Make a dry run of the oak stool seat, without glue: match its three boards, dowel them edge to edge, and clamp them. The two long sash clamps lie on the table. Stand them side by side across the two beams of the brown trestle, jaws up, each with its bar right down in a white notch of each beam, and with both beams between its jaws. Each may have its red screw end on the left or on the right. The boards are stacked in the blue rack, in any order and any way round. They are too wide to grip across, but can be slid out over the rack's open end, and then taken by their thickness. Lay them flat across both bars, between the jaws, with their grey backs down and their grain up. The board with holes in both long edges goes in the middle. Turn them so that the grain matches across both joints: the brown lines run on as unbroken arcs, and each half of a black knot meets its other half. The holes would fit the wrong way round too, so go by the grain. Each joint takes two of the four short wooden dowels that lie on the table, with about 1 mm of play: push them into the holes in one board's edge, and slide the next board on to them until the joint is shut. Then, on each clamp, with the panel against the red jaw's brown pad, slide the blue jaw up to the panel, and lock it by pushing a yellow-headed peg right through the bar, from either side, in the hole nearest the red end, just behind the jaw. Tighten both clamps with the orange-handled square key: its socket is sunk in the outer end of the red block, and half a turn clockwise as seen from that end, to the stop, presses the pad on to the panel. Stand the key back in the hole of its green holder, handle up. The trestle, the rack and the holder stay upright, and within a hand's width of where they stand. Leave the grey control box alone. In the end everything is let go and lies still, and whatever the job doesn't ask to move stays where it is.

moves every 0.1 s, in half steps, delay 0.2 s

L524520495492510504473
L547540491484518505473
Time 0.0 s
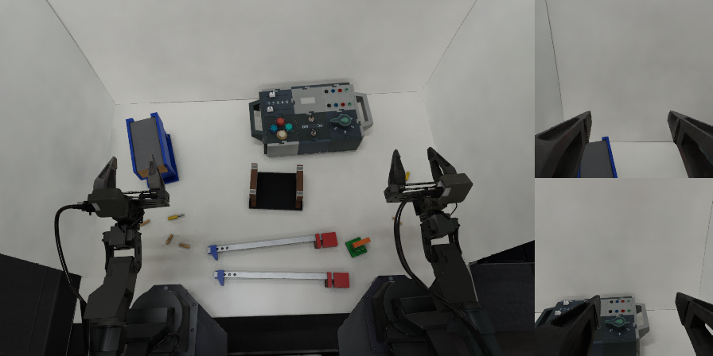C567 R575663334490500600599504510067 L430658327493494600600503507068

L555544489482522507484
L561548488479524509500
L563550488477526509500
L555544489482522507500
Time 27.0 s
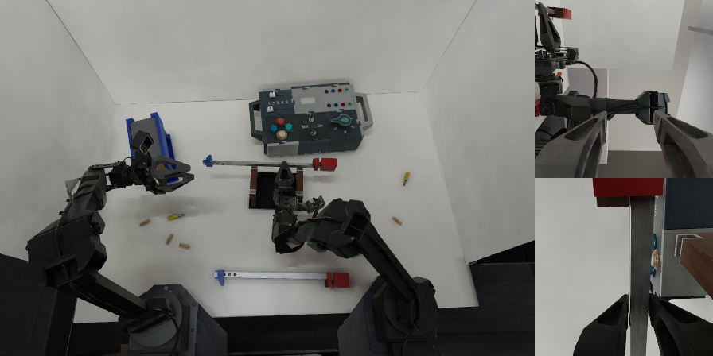C567 R509727356503500600499600500015 L455681327600500506500400501040

R502516506502502500490
R502508506
R502504504
R502502504
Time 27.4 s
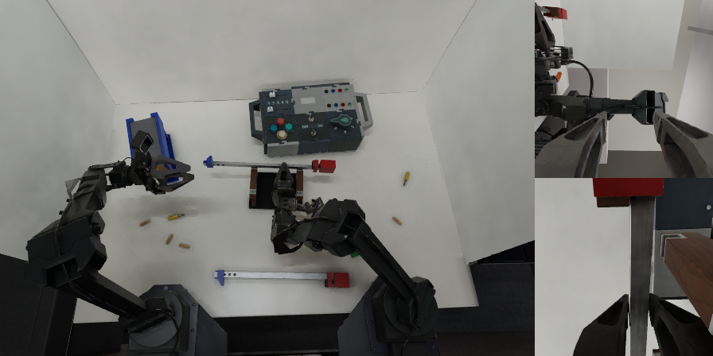C567 R509730357504499600499600501015 L455681327600500506500400501040

R502502504
hold
hold
hold
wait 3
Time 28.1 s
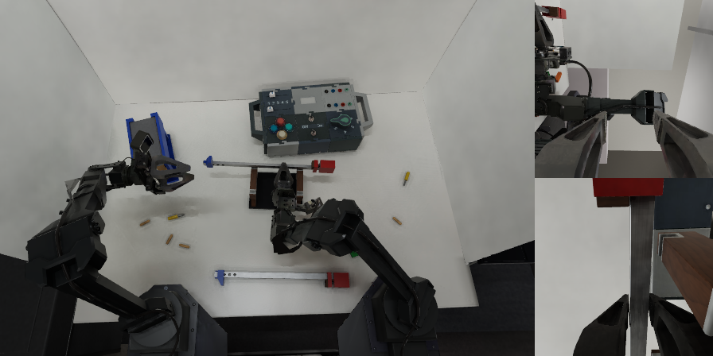C567 R509730357504499600499600501015 L455681327600500506500400501040

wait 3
R496504502
R492508504500498500490
R492508504
R494512504
R498514502
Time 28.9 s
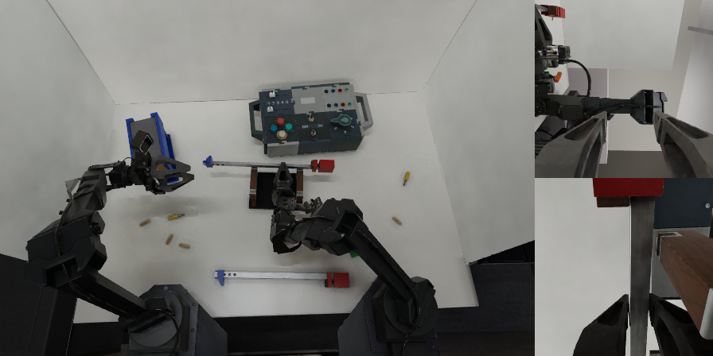C567 R508731357504499600499600501015 L455681327600500506500400501040

R498512502
R498514502
R498520502
R500500500500500500490
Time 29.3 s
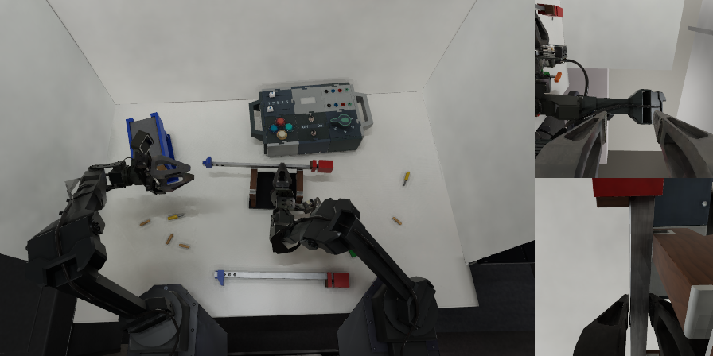C567 R508732358504498600499600502015 L455681327600500506500400501040

R500500500
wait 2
R500496502
R500490502
R500488502
R502490500
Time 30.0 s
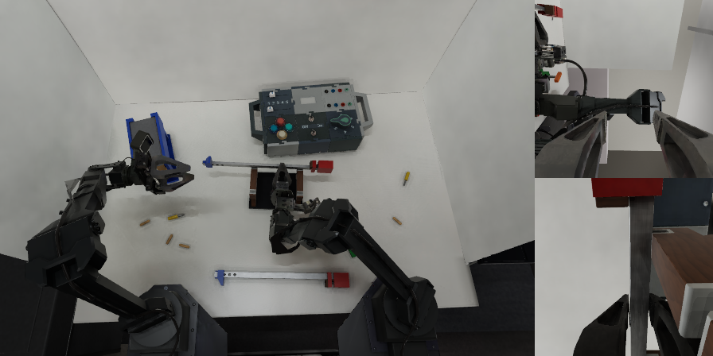C567 R508732358504497600499600503015 L455681327600500506500400501040

R502490500
R502490500
R502490500
R502490500
R500490500
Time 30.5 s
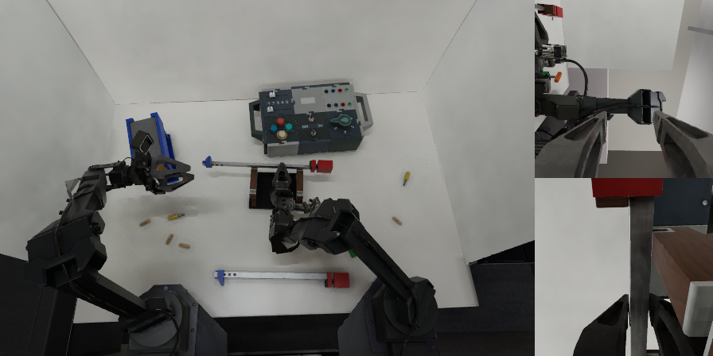C567 R508732358504498600499600502015 L455681327600500506500400501040

R500492500
R500496500
hold
hold
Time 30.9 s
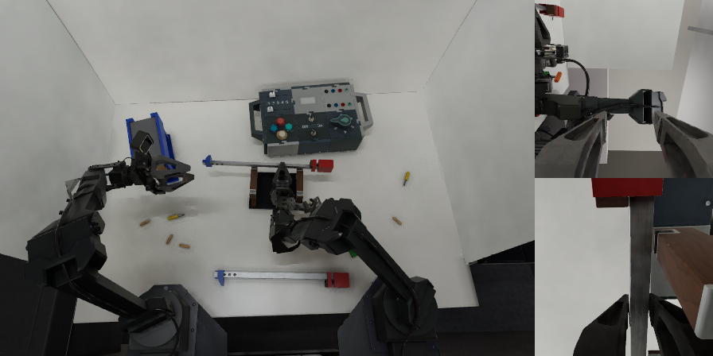C567 R508731358504498600499600502015 L455681327600500506500400501040

hold
R500504498
R498508496498498500490
R498514496
R500520498
R500524498
R500530498
R498526498
R498520500
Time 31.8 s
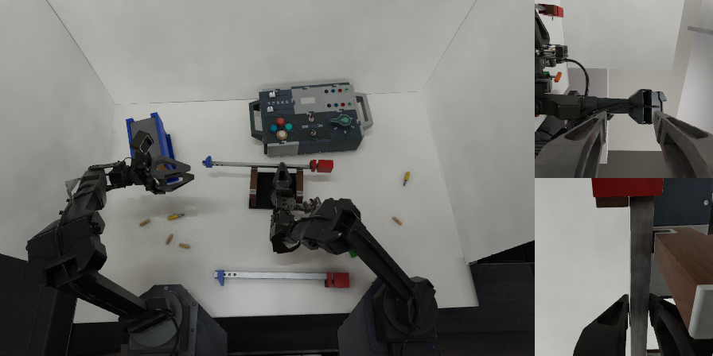C567 R508732358503498600499600502015 L455681327600500506500400501040

R500520500
R498520500
R498520500
R498520500
R500500500500500500490
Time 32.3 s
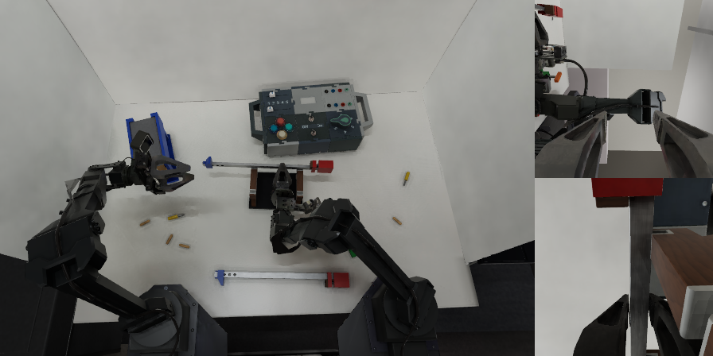C567 R508732358503497600499600503015 L455681327600500506500400501040

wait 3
R500496500
R500490500
R500488500
R500490500
R502490500
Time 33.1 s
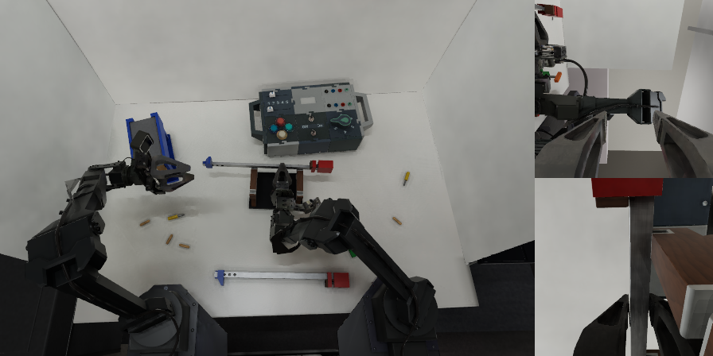C567 R508732358503498600499600502015 L455681327600500506500400501040

R502490500
R502490500
R500492500
R500494500
R500496500
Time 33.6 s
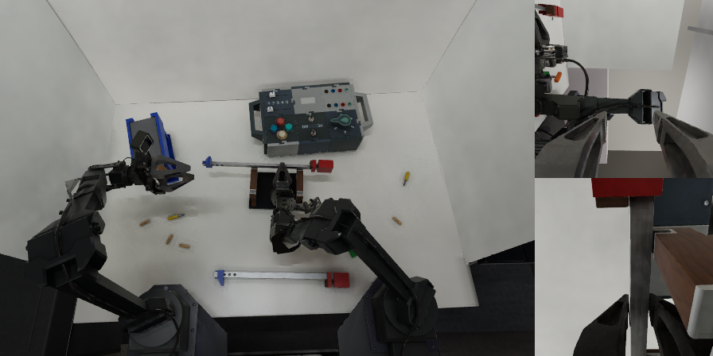C567 R508731358503498600499600502015 L455681327600500506500400501040

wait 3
R500502498498500500490
R500510496496500500490
R498514496
R498518498
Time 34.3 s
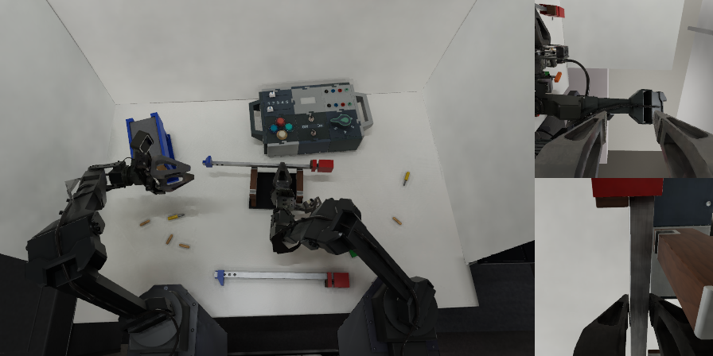C567 R508731358504498600499600502015 L455681327600500506500400501040

R498522498
R498528500
R498526500
R496520500
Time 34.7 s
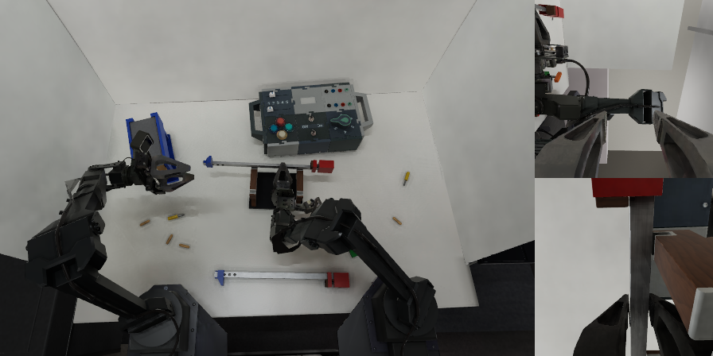C567 R508732357504499600499600501015 L455681327600500506500400501040

R496518500
R496518500
R498518500
R498520500
R498516500
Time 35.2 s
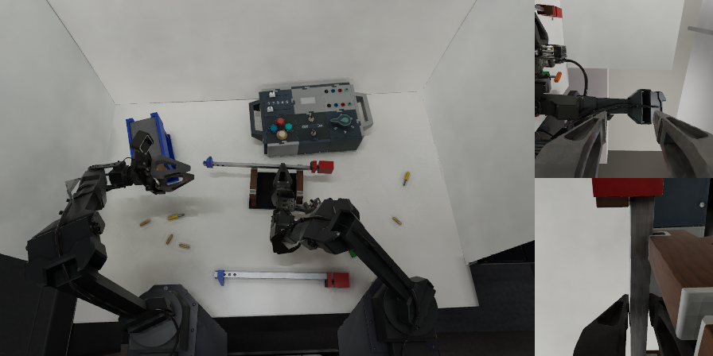C567 R508732357504498600498600502015 L455681327600500506500400501040

R498508500
hold
hold
hold
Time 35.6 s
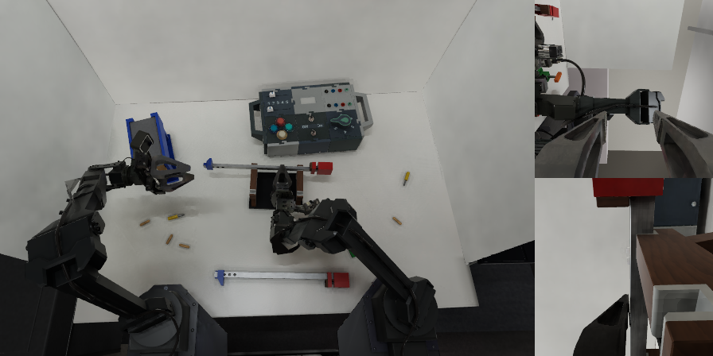C567 R508735357503499600499600501015 L455681327600500506500400501040

R500500500500500500517 L519516487509508511500
R500500500498498500517 L538532474519518519500
R502490474498500500513 L554540463523526525500
R501480448 L558544459524528527500
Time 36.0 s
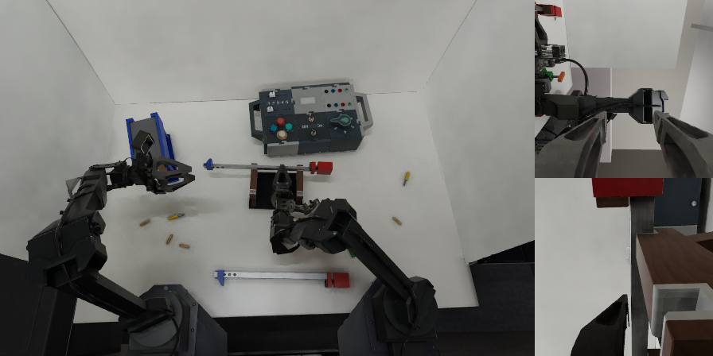C567 R508735357503499600499600501023 L457683327600503503503400497040

R499452442500496500500 L553540459523526525500
R497430448502492502500 L546538463521524523500
R506432466500494502500 L536530470517518519500
R513430479500490500500 L532528474515516517500
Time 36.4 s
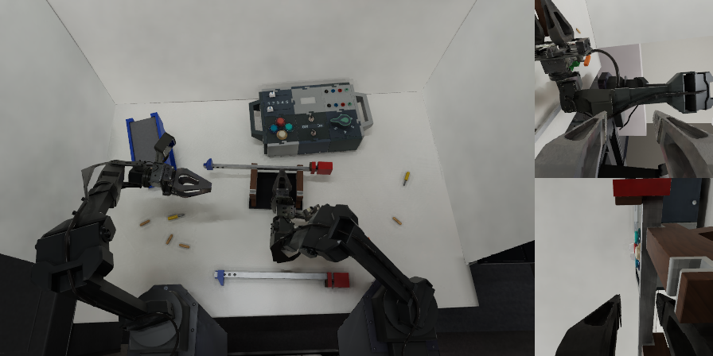C567 R507731351502500600499600500031 L466690320598519489516403481040

R517426483500486500500 L532528474515516517500
R517416487500482500500 L534528474517518517500
R515442491498488500500 L523520479511512511500
R522446493498484500500 L523522479511512513500
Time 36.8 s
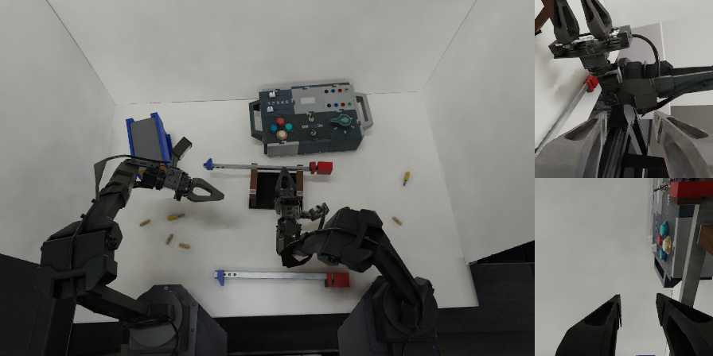C567 R509716347493499600498600501031 L473695316593532480525409467040

R529440490498478498500 L529526476513514517500
R537430492500476498500 L536530472517518517500
R551444487500474498500 L538532470519520519500
R565458482498472498500 L538534470519520521500
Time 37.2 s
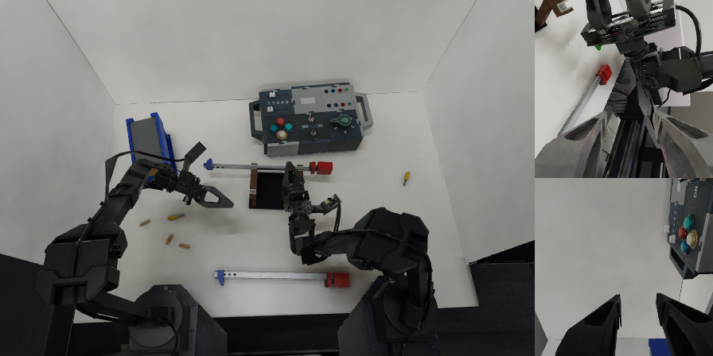C567 R512704346482499598498600501031 L478699312588542476529414458040

R561472484498476500500 L534530474515518517500
R567490482498476500500 L534530474517518517500
R572502476498474498500 L534532474517518519500
R571506478498478496500 L532530474517518519500
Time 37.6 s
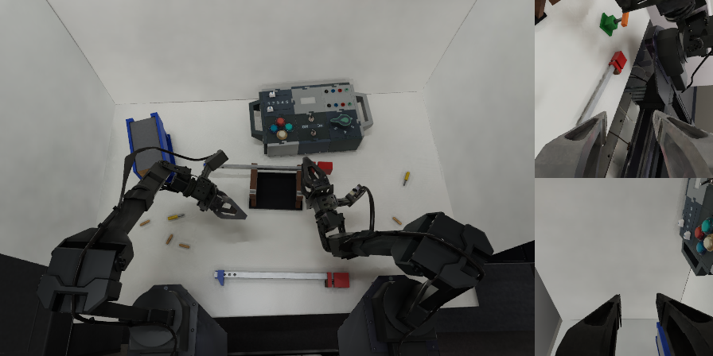C567 R522697343466498594497600501031 L485704308579554471533422446040

R574508476498478498500 L536534470519520521500
R574508472496476498500 L540538468521522523500
R557510479496482498500 L532530474515516517500
R555514479496482498500 L534532474517518519500
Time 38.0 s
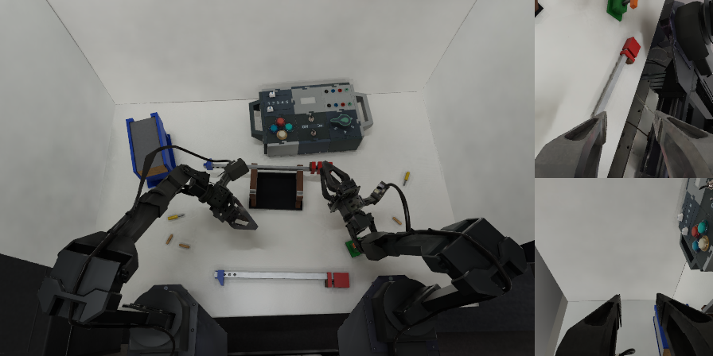C567 R535697340454498589497600501031 L492710303568566469534434433040

R554518473496476498500 L538538472521520523500
R572526476496478500500 L548544465525526525500
R574534474496476500500 L552544465529528526500
R543530477494484502500 L552542471528526528500
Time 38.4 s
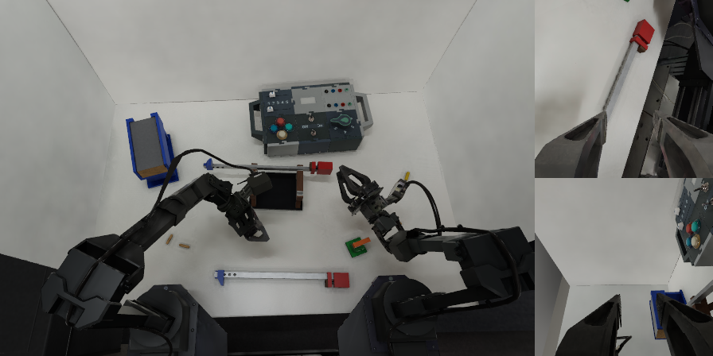C567 R544698338445498583498600501031 L497715298557576469533444424040

R515518487496492502500 L554542475529526526500
R492510492496494502500 L556540475529528526500
R494508496 L555540477529528526500
R498508498 L558540475531528526500
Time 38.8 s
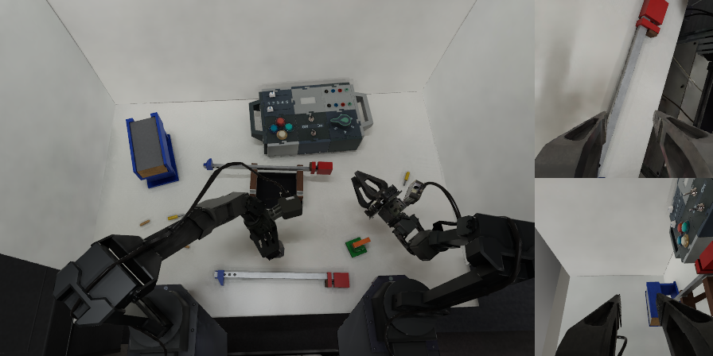C567 R552701335438499579498600500031 L507724291535590474525464410040

R498508498 L560540475531528524500
R500508500 L555536477529528522500
R500504500 L549530483525524518500
L543522488521520513500
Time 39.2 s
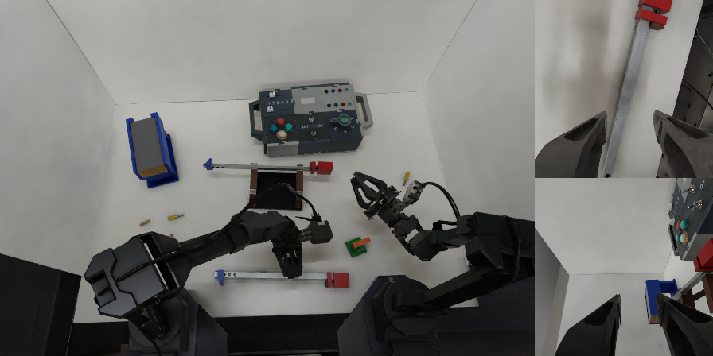C567 R552701335438499578498600500031 L515730285518597483516480403040

L530512498514512507500
L526508500512508507500
L524508501512508507500
L526506498512508505500
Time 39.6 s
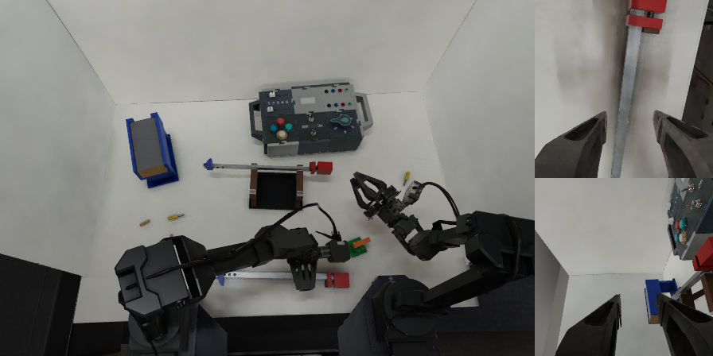C567 R552702335438500578498600499031 L521735282507599491506491401040

L524506497510508505500
L522504499510506503500
L522504499510506503500
L520504497508506502500
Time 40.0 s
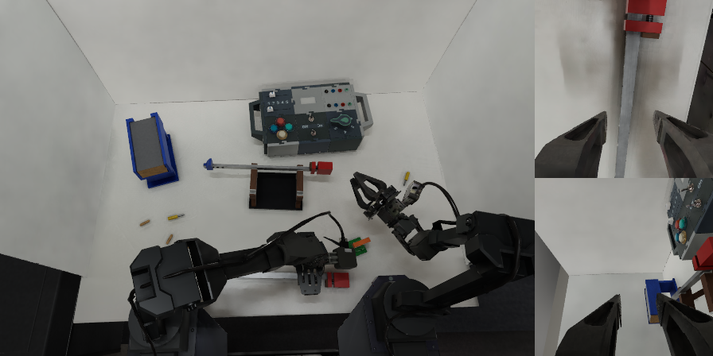C567 R552702335438500578498600499031 L523737281502600495502495400040

L520502499508506502500
L516500503506502500500
L514496505
L512494505
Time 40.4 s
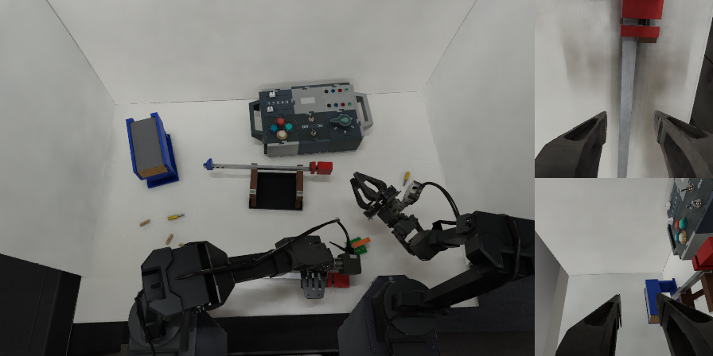C567 R552702335438500578498600499031 L525738280499600498499498400040

L512494507
L510496507
L510496505
L510496505
L506498502
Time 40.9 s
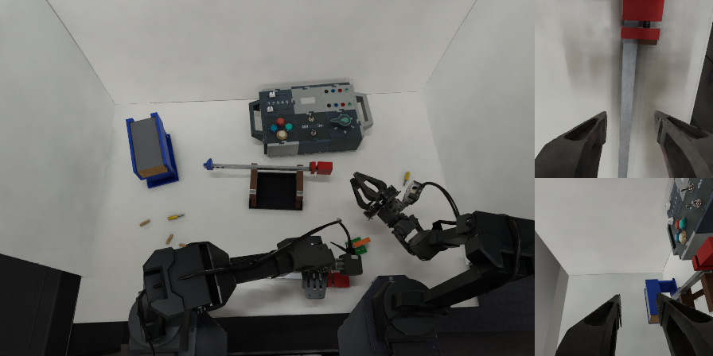C567 R552702335438500578498600499031 L525738280499600499499499400040

hold
hold
hold
hold
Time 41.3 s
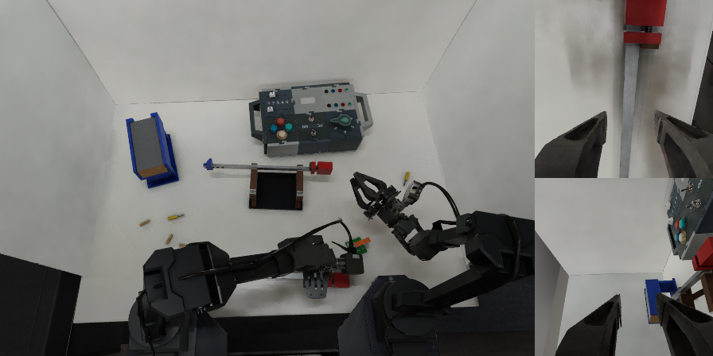C567 R552702335438500578498600499031 L526738281500600500499500400040

L496524498
L494548496
L492542496
L488544493
L486548493
L484550495
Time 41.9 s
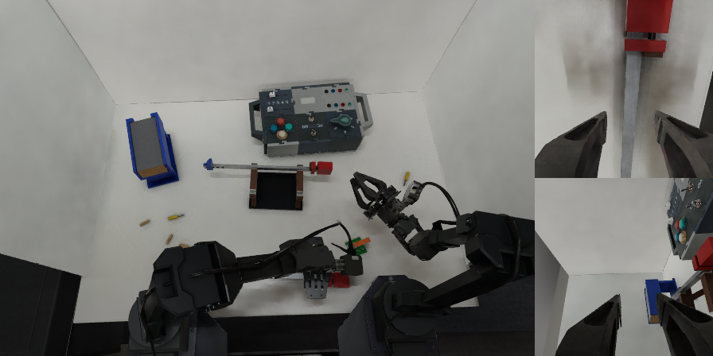C567 R552702335438500578498600499031 L527744281502600501499501400040

L484532495
L486528495
L486526497
L486528497
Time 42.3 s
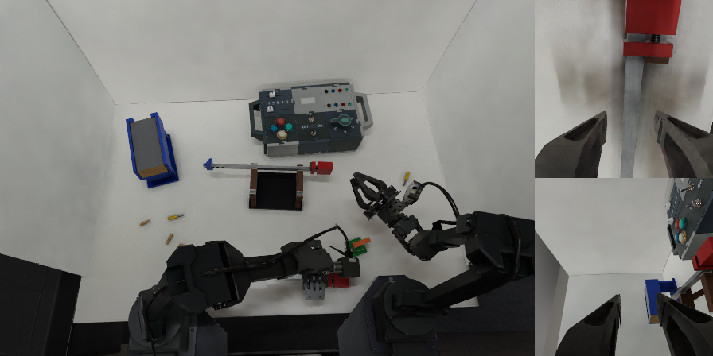C567 R552702335438500578498600499031 L527750280502600501499501400040

L486524497
L486524497
L486522497
L486522497
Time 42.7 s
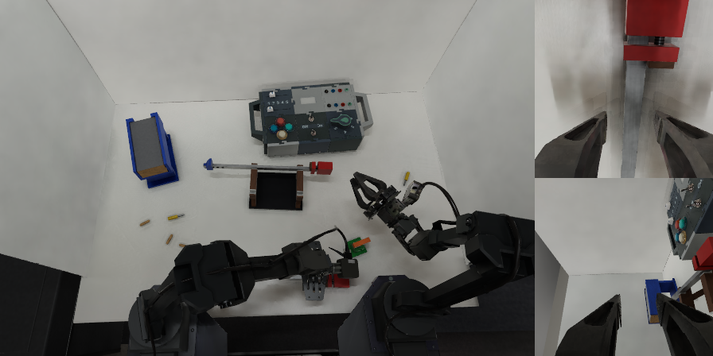C567 R552702335438500578498600499031 L527753280502600501499501400040

L486518497
L486512497
L486508497
L486504497
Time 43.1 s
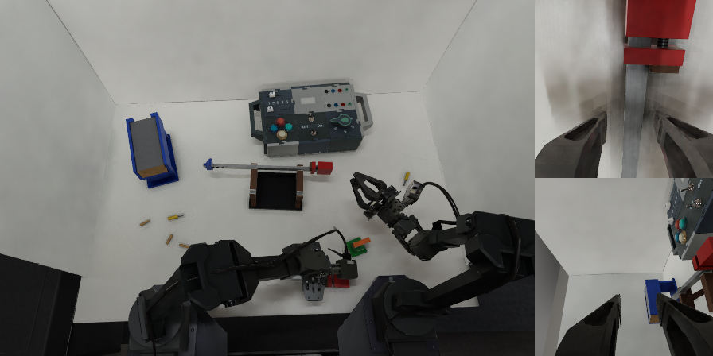C567 R552702335438500578498600499031 L527756280502600501499501400040

L486504497
L490504497
L494502500
L496500500
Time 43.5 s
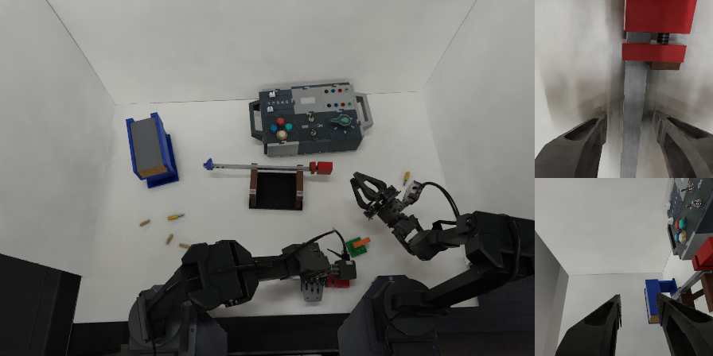C567 R552702335438500578498600499031 L526757280500600500499500400040

hold
hold
hold
L500500500500500500460
L500500500500500500460
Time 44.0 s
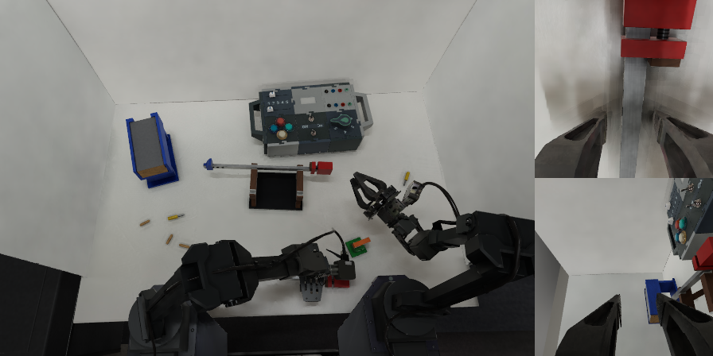C567 R552702335438500578498600499031 L526757280500600500499500400040

L500500500500500500475
L500500500500500500486
L500500500500500500486
L500500500500500500486
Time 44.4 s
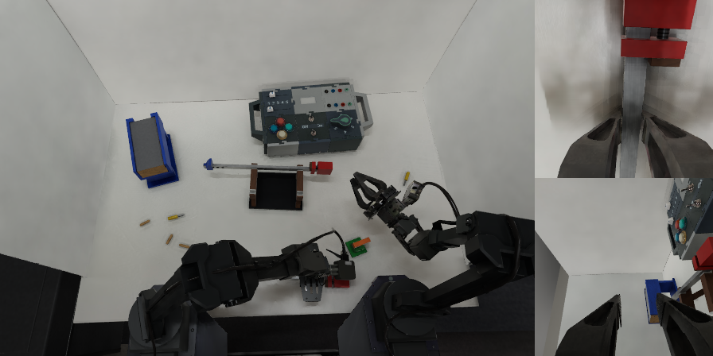C567 R552702335438500578498600499031 L526757280500600500499500400015

L500470500
L500440502
L502428500
L506418502
L506414502
L510418503
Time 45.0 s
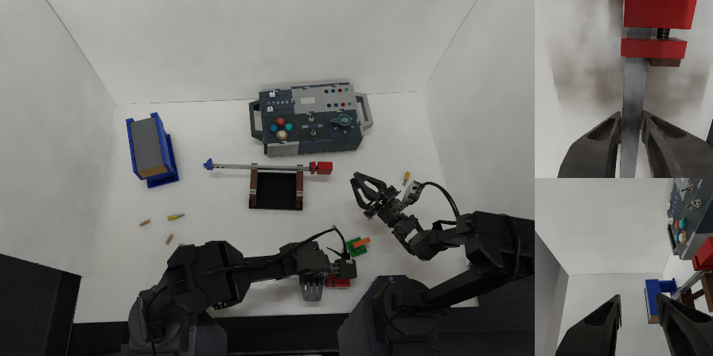C567 R552702335438500578498600499031 L524747279498600499499499400015

L514416507498498492490
L514410507497496490490
L513420511497494490490
L509418519491488485490
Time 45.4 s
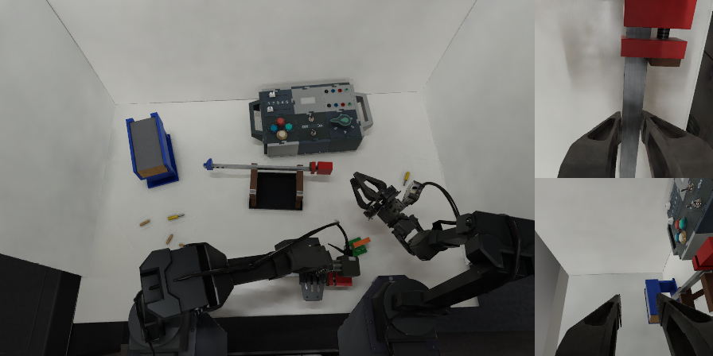C567 R552702335438500578498600499031 L523736279498600498499498400015

L509414523487482479490
L509426523489484479490
L507426522485482477490
L505420520481478475490
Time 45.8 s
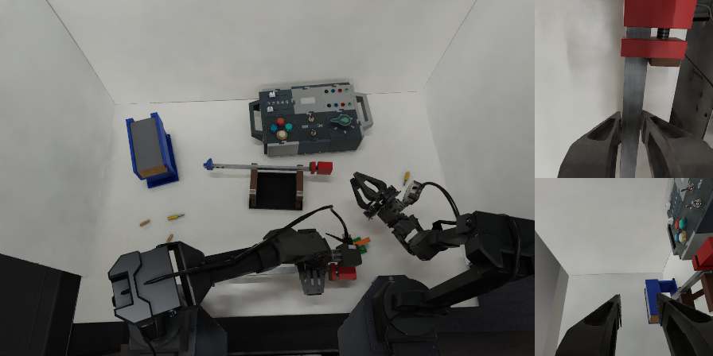C567 R552702335438500578498600499031 L523724280505600493506492400015

L503438520485482481490
L501440524485480479490
L499436524479478477490
L492442536476474471490
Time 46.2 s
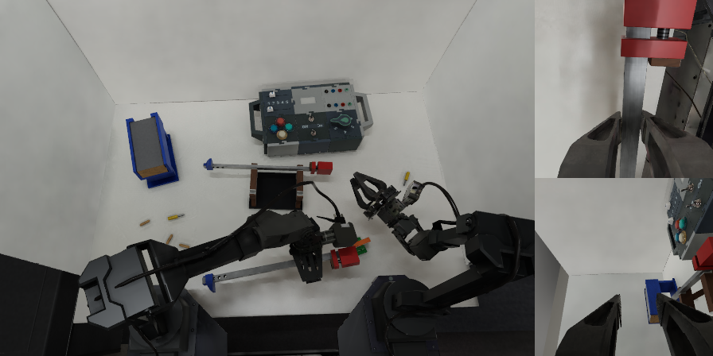C567 R552702335438500578498600499031 L523713284519597484516480403015

L483456549476472471490
L479474559476470473490
L476484561474470472490
L476490561474472470490
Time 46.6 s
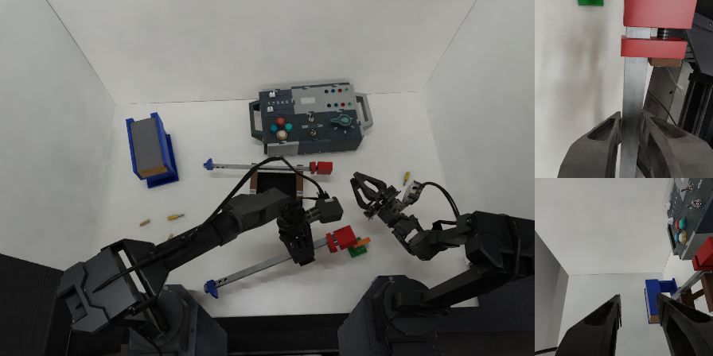C567 R552702335438500578498600499031 L520706289535590475525466409015

L478492561474470470490
L481494555474470472490
L481496553472472472490
L483498551472472470490
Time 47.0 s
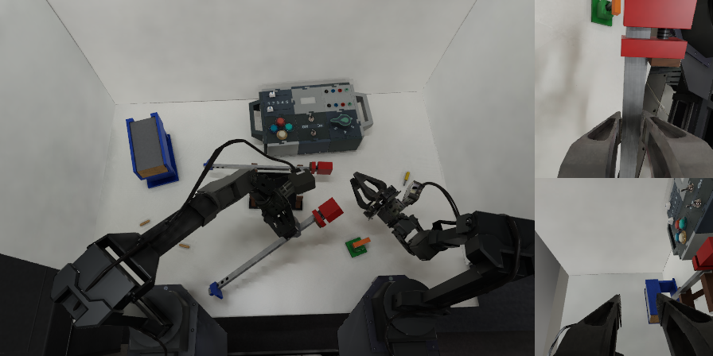C567 R552702335438500578498600499031 L515704299554579470532448421015

L483496549472472470490
R477504489500484500511 L483496547472470472490
R457504479502468500511 L485494545472470470490
R443506475502458500506 L487496543472472470490
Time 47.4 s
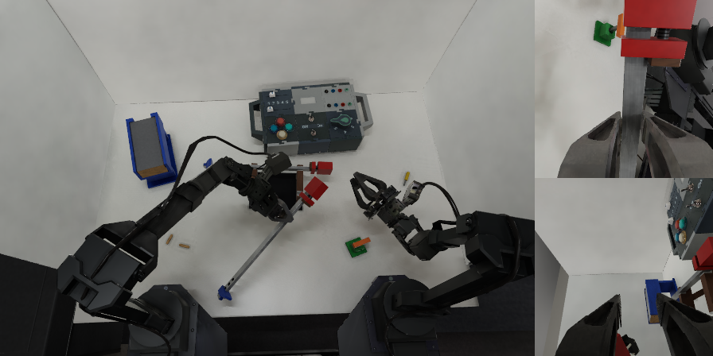C567 R551702334436500577498600499035 L511704309572562470534430438015

R439506474502456500500 L488496541474472470490
R438506472502454498500 L490498537474472470490
R440506472502454498500 L490500533474472470490
R440506472502454498500 L490504531474472470490
